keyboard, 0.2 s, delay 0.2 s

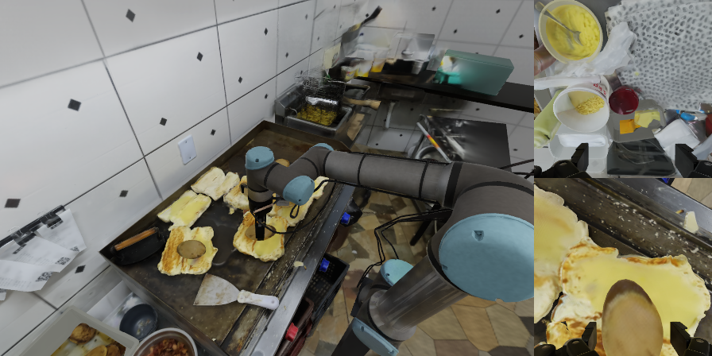R -16 693 530, 0 100 0, -4 0 -100, 77. L -497 473 -356, -43 86 27, -51 1 -86, 87. Camera 904, 0 65 76, 100 -1 0

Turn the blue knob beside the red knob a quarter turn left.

R> d45 f1 s2 k6 e7 j1 x18
